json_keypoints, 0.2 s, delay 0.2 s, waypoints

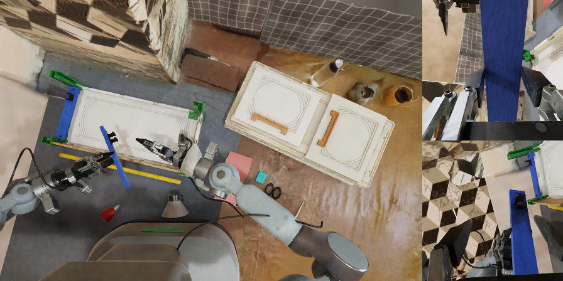R 362 41 367, 38 91 -15, -22 -7 -97, 79. L 320 155 323, 45 -86 -23, -37 5 -93, 44. Camera 303 -199 1137, 9 2 -100, 0 -100 -2
{"right": {"points": [316.6, -68.8, 384.4, 372.7, 44.2, 414.9, 351.0, 37.7, 318.6]}, "left": {"points": [266.3, 258.9, 350.8, 308.6, 157.1, 293.7, 332.1, 153.6, 353.0]}}

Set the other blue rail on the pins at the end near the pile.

{"right": {"points": [317.5, -68.6, 383.6, 373.3, 44.5, 414.1, 351.6, 38.0, 318.1]}, "left": {"points": [293.5, 237.1, 360.9, 342.2, 130.3, 333.8, 348.4, 130.2, 352.8]}}
